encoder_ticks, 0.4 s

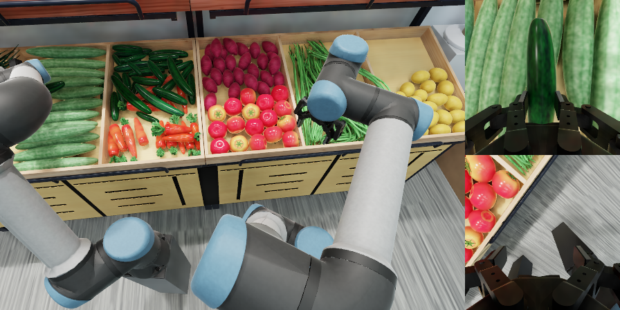R joints -204 -116 117 -89 -91 17, 323 -251 894, -4 0 -100, -66 -75 2, 85. L joints -139 -55 81 -134 -118 114, 558 761 766, 51 -17 -84, -85 -26 -46, 33. Camera -171 -18 1539, 53 1 -85, 5 -100 2
-278,727,3380,1036,1014,2241,85,469,1422,2975,519,709,3345,33

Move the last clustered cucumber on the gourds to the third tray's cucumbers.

-278,727,3380,1036,1014,2241,85,481,1408,3013,430,674,3346,16
